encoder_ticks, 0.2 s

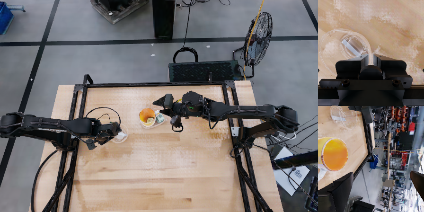R joints -14 81 54 7 0 -90, 114 -24 242, 24 90 -35, 8 34 94, 79. L joints 4 74 40 -46 -5 -116, 23 235 56, 10 -17 -98, -48 85 -20, 7. Camera -211 -28 996, 40 0 -91, -2 -100 -1
1889,2975,2661,2128,2043,1025,79,2096,2888,2503,1523,1991,733,7

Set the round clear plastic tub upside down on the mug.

1889,2975,2661,2128,2043,1025,80,2091,2878,2505,1510,1990,727,0
